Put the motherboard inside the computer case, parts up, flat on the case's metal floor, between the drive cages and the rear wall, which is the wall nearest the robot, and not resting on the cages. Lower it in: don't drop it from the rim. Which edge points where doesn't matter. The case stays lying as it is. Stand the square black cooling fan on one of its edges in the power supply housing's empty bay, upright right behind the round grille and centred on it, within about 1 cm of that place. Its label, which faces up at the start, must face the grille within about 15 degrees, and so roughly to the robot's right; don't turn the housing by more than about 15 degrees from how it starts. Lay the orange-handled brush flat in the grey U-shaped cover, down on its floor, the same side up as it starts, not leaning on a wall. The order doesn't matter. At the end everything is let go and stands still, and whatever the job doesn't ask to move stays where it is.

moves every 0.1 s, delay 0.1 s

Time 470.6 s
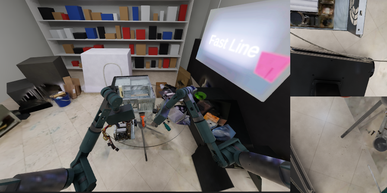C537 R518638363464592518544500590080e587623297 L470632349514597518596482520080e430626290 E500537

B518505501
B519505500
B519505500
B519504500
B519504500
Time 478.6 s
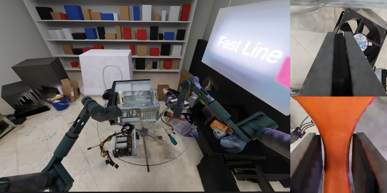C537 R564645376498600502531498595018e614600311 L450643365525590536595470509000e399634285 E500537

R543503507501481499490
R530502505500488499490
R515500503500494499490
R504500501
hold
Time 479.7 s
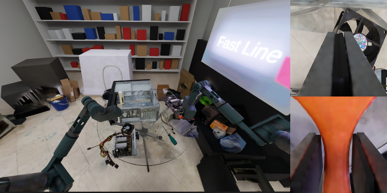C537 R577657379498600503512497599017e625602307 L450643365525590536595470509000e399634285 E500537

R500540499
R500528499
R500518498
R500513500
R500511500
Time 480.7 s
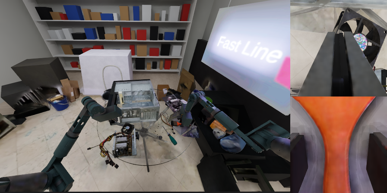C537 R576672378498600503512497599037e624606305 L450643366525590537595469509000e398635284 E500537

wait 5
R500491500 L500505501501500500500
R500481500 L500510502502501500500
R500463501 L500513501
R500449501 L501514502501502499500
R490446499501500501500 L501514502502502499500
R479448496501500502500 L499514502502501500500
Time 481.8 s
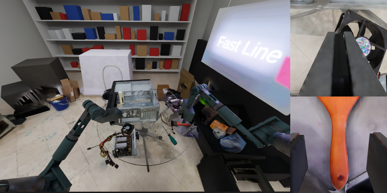C537 R576653377498600502512498599037e623603307 L451648367527588539595468506000e396636281 E500537

R462467491501499507500 L500515502501502500500
R447486488501499511500 L500515502501502500500
R443499484500499511500 L500514502502502500500
R442502483500499510500 L500514501
R442503483500499510494e472520494 L500514501501501500500
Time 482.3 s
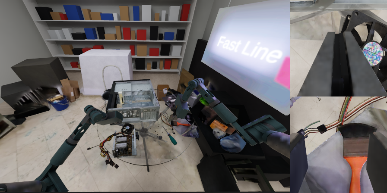C537 R550644371482598504512498599037e615604309 L451655368529587541595468502000e394638277 E500537

R441502483500498510494e471520493 L501513502502502500500
R441504484500499511495 L500507501
R441506485500499511500 L499503499e505502496
R447509488500499508500 Le506502498
R452511491500499506500
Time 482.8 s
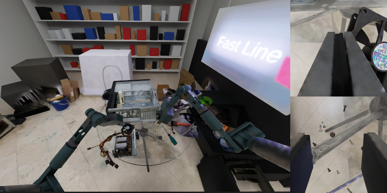C537 R517647364463593504510499600030e600612305 L451659369529586542595468499000e394640275 E500537

R454513494500499505495
R456515496500500505495
R456516498500500505500
R457518498500500504500
R457517498500499504495
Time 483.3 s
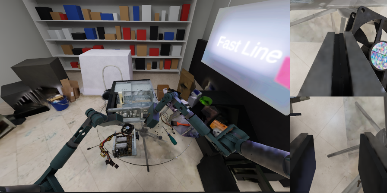C537 R496654363456590505510499599026e588614303 L451659369529586542595468499000e394640275 E500537

R457517498500499505495
R466514498500500504500
R476511497
R488504499
R496501499
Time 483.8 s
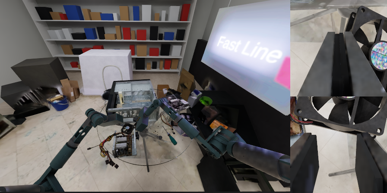C537 R480661362451587504510500600022e578614301 L451659369529586542595468499000e394640274 E500537

hold
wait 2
R501507500 L500508500
R501514499 L500516500
R502520498499500499500 L500523499
R502522499499500498500 L500525499
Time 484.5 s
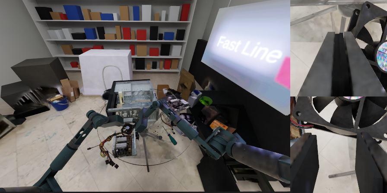C537 R481665363451587505510500600022e577615300 L452664369530586542595468499000e394641272 E500537

R501518499 L500520498
R500512499 L500514499
R497506500e501495505 L502507499
R495502501e499492507 L505502498
R498501503 L509500498499501500500
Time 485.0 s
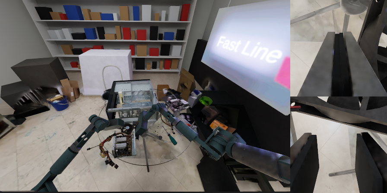C537 R481671363453588504509500600022e578615300 L451670369529586542595468500000e394642270 E500537

R500500503500501499500 L512500498
R510500503500504499500 L520500499500505499500
R520500504500506500500 L528500500501509499500
R526501503500506500500 L532500501501511500500
R529502504500507500500 L534499501501512500500
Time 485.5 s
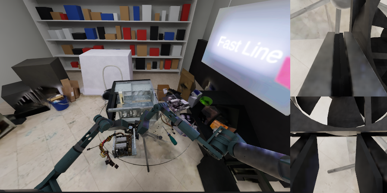C537 R488671365454589508517500599022e582616300 L462672367533586538594468489000e397641272 E500537

R524502504500507500500 L528499501501509500500
R518502503500505500500 L522499501501507500500
R509500501 L513499500500504500500
R503500500 L504500500
L502500500
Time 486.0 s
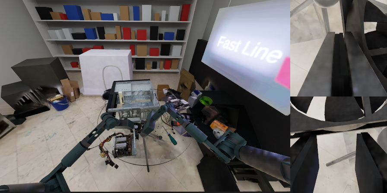C537 R496672366455589511523499597022e589619299 L471672368536586535593470479000e400639277 E500537

L502500499
L502500499
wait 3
R500500500499494499500 L501498498500493499500
R500499500499488498500 L501497496500486499500
R501498501499492497500 L504494496497492499500
R502499500499498495500 L506491497496500499500
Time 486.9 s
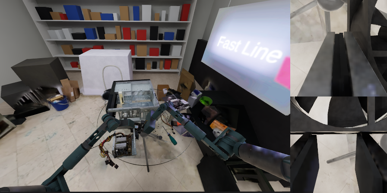C537 R497672366457590505512501599022e587616302 L471671366533587537594469491000e402639277 E500537

R502499500499500493500 L506487500495502499500e497489520
R503499500499500492500 L507485500494502499500e497486525
R504500499499501491500 L510482501493502499500
R505501499499501490500 L513482500492503499500
R505502499499500490500 L515483501493503499500
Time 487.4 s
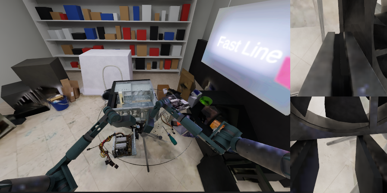C537 R500673365473596503513501599022e583611305 L476663366536590525593466490000e405634286 E500537

R505501500499500490500 L516485501493503499500e505481525
R503502500499500495500 L517488499493502499500e502481525
R502503500 L515490500493502500500
R504502499 L515493499494502500500
R504500499 L515494500495502500500
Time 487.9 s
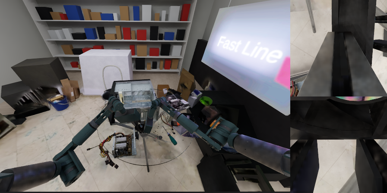C537 R502674365481598501512501599022e580608307 L484656366538592512593463490000e409624297 E500537

R505499500 L512496499496502502500e500482518
R507498499 L510496499497502503500e497481520
R523489497e527503503 L509497500498502510500
R539480496e541504504 L511497500497501516500
R557480497 L514495500497501516500
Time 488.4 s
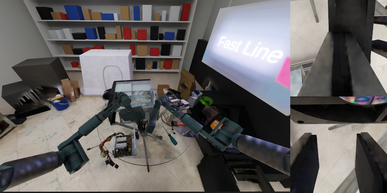C537 R510668363479598502512501599022e590609307 L490655366525597504596475490000e414614306 E500537

R564481495 L513493500498501516500e526458523
R557478495 L508491500499501509500e510469518
R547475496 L501489502
R534479498 L504490502500500504529
R525484499 L508490503500500507529
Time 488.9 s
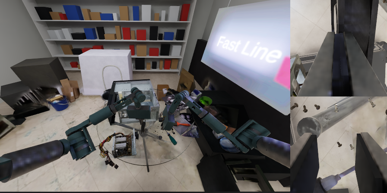C537 R536657360480598502512501599022e611610306 L493653365508600500599492490015e424600313 E500537

R516490499 L508491503500500507531e517473508
R509495500 L507494503500500505517e513475507
R504498500 L502496503500500503500
hold
hold
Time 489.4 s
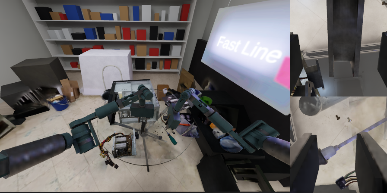C537 R540654360480598502512501599022e616609305 L496649366501600500599499489046e430592315 E500537

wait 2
L502505500
L503509501500501501500
L503511502
L503512502500502501500
L501511501
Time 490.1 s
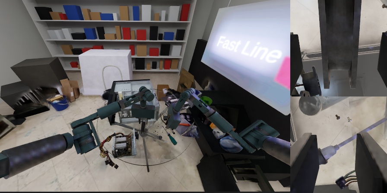C537 R540654360480598502512501599022e616609305 L498653367500600501599500488046e431592314 E500537

L500509500
L500505500500500500466
L500501499500500500466
L500500500500500500486
L500501500500500500488
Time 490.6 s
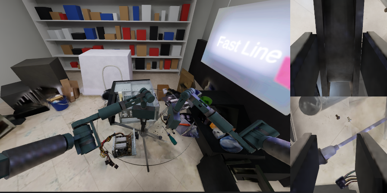C537 R540654360480598502512501599022e616609305 L498655367500600501599500487024e432592314 E500537

L500500500500499500488
L500500500500500500488
hold
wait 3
L500491500
L500482500
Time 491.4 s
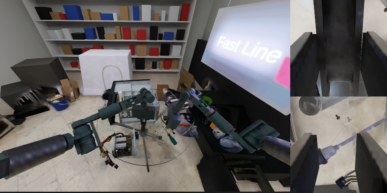C537 R540654360480598502512501599022e616609305 L498655367500600501599500487025e432591314 E500537

L500465501
L500451501
L498446498
L497443495
L485464478500495496490
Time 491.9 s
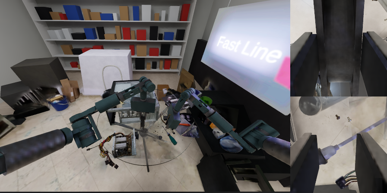C537 R540654360480598502512501599022e616609305 L497631365499600500599501487025e428588316 E500537

L474486462500490492490
L467501455500490492490
L468503453500491493490e454543489
L468504452500491493490e457539485
L466504453500491493490
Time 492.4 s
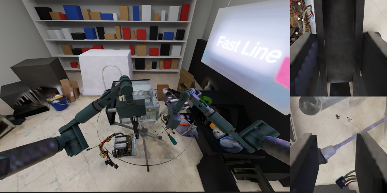C537 R540654360480598502512501599022e616609305 L481626342513599503599487505024e411604312 E500537

L475519462500493493490
L483533473500494494490
L493538485499497497490
L502538495
L505530500e502518483
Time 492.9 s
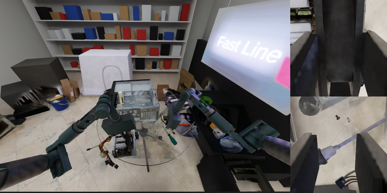C537 R540654360480598502512501599022e616609305 L475641330522598503597478514024e399621301 E500537

L504523500e507516484
L504512498
L501503499
hold
hold
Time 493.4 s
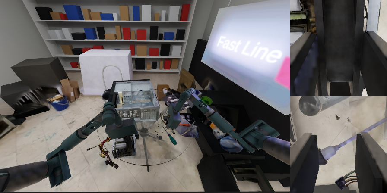C537 R540654360480598502512501599022e616609305 L476647330521598503597479513024e400625297 E500537

hold
L502504502
L504507504
L503508503
L501509501e505508492
L500510500e505510489
L501510498
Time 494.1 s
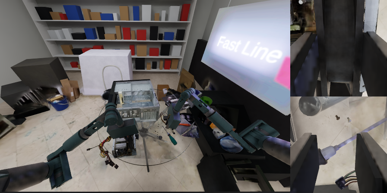C537 R540654360480598502512501599022e616609305 L477651331521598503597479513024e400627295 E500537

L500509500
L500509500
L500506500
L500502500e504504496
Le504503496
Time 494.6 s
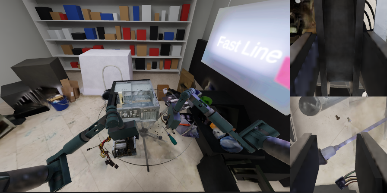C537 R540654360480598502512501599022e616609305 L477654332521598504597479513024e401629293 E500537

hold
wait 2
L500502500
L500503500
L499502499500500500514
L499501499500500500505
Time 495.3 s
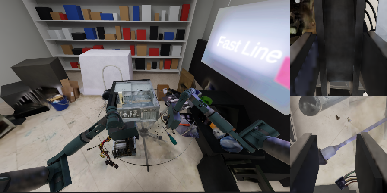C537 R540654360480598502512501599022e616609305 L478655332521598503597478513032e401629292 E500537

L499498500
L498495500e506503497
L498493500e507503497
L500493499
L500496500
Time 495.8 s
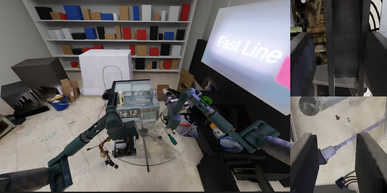C537 R540654360480598502512501599022e616609305 L476653331521598503597479513029e402630291 E500537

hold
hold
hold
R503492503 L498493500500500500505
R505484506 L497486500500500500505
R513474520502499499509 L492472503500500500518
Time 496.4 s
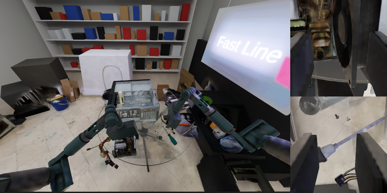C537 R541650361480598502513501599022e617606307 L476650331521598503597479513033e403628293 E500537

R520468532504497498509 L486461507500500500516
R524476545509494496505 L481461517501500499526
R525486552513490494500 L477466523501500499522
R526491553512490493500 L481477519501500500514
R526492553512490494500 L488485513501500500508
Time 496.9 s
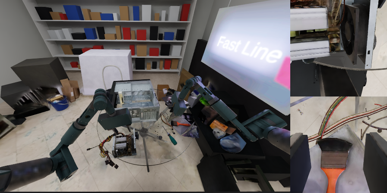C537 R554640384487598515498484599032e618596312 L466632339522598504597478513077e403622300 E500537

R526493553512490494505 L494493506
R526494553512491494505 L499498502e493496504
R525493553512491494500 Le493496503
R525493553512490494500
R525493552511490494500e490490506
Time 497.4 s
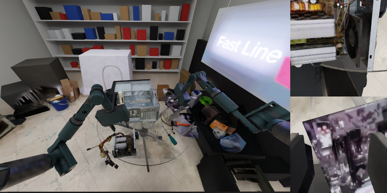C537 R569636416493592538475462589037e617587316 L465631340522598503597478513079e401620302 E500537

R524494550511491494500e488490506
R516495537508494496505
R512497525505496497505
R505498512502498499500
R501499502
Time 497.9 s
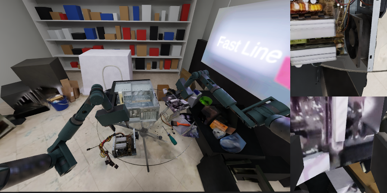C537 R576634431495588547465454582042e614584318 L465631340521598503597478513079e400620302 E500537

hold
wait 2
R509500495500501500500 B502501506
R518501490500502500500 B504501512
R523502488500503499500 B506502516
R521501488 B507503519
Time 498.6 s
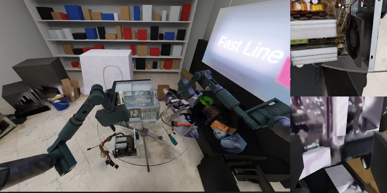C537 R580634429496588547466454582042e618585318 L464631340521598503597478513079e400620302 E500537

R521500488500502500500 B507503520
R522501487500503500500 B507503521
R521502487500503500500 B508503521
R521501487500503500500 B508503521
R521501486500503500500 B508504521
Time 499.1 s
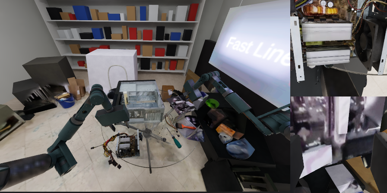C537 R590632422497588548469454583042e630587313 L464630339521598504597478514079e400618301 E500537

R521501486500503500500 B508504521
R521501486500503500500 B508504521
R521500487500503500500 B508503521
R521501486500503499500 B507503521
R521501486 B507503521
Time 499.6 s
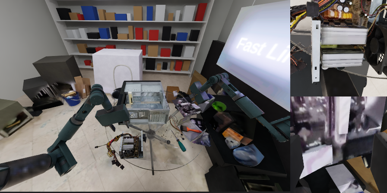C537 R600632416500588548473454585042e641588309 L463629340521598504596478515079e400618301 E500537

R519501486500502500500 B507503521
R520501485500503500500 B508503521
R520501485500503500500 B508503521
R520501484500503500500 B508503521
R519500485500503500500e514505486 B508503521
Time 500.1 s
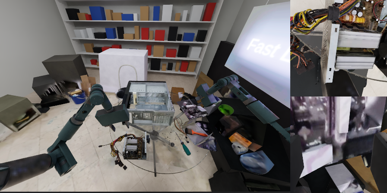C537 R610632410502588548478454586042e649589303 L463629343521598504597478514079e400618305 E500537

R519500485500503500500e513505486 B508504521
R518501484500503500500 B508504521
R519501484500503500500 B508504521
R519501484500503500500 B508503521
R519501483 B508503521
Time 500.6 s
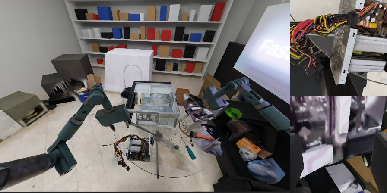C537 R619630400505588548483454587042e656588293 L462627341521598503597478513079e398616303 E500537

R519500483500503500500 B508503521
R519500483500503500500 B508503521
R518501483500503499500 B508503521
R518501483500503499500 B507503521
R518500483500503500500 B507503521
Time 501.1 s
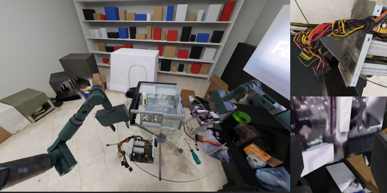C538 R628631395508588547487454588042e664586288 L463628345521598503597478513079e399617308 E500537

R519500482 B507503521
R518501482500503500500 B508503521
R518501482499503500500 B508503521
R517501482499503500500 B508503521
R518500482500503499500 B508503521
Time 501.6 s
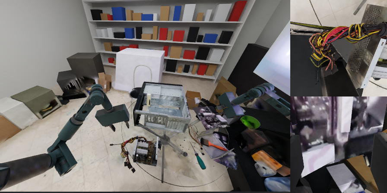C538 R638637380509588547491454588042e673587272 L464634338521598504597478514079e400622300 E500537

R517500481500503499500 B508503521
R517501481 B508503521
R517501481500503500500 B508503521
R517501481500503500500 B508503521
R516500481500503499500 B508503521
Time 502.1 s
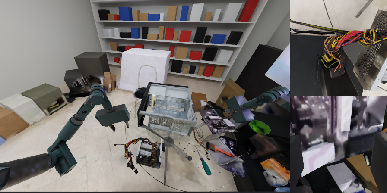C537 R645637374512588547496454588042e676580265 L462634343521598503597478513079e398622305 E500537

R511500488 B506503515
R504501496 B504502509
B503501505
hold
hold
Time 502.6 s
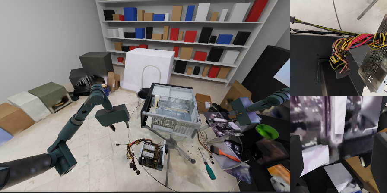C537 R649635367514588546498453589042e677577260 L462632341521598503597478512079e398621304 E500537

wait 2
R501508505496499502500
R503515511492499504500
R505529522486499507500
R506540530480499509500
R502544533479499510500
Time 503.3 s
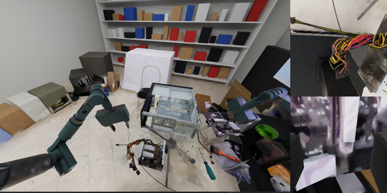C537 R653647373506596526501474597042e670584270 L462632341521598503597478512079e398621304 E500537

R499543533481498510500
R497535521489499506500
R493526510498500502500
R497520503
R499515500
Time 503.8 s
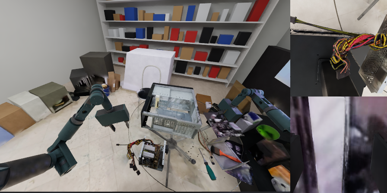C537 R653664382497599510501490600042e655593290 L462632341521598503597478512079e398621304 E500537

R500508500499500500460
R500502500499500500460
R499500500500500500480
R500500500500500500482
R500500500500500500482
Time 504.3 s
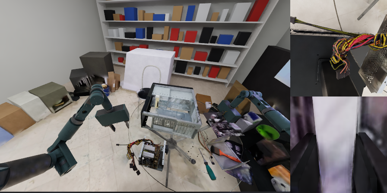C537 R653666382497600509501491600019e654594291 L462632341521598503597478512079e398621304 E500537

R500500500500500500482
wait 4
R500492500
R500484500
R501478500500503500490
R501474501500506500490
R500470501499513500490
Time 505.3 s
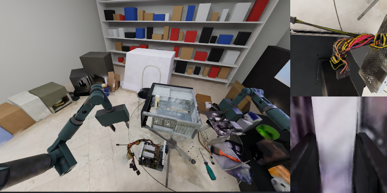C537 R652659382497600508505492600019e655591291 L462632341521598503597478512079e398621304 E500537

R500467501498520500490
R500464502498521500490
R500461502498521500490
R497462502498522500490
R494464502498522501490
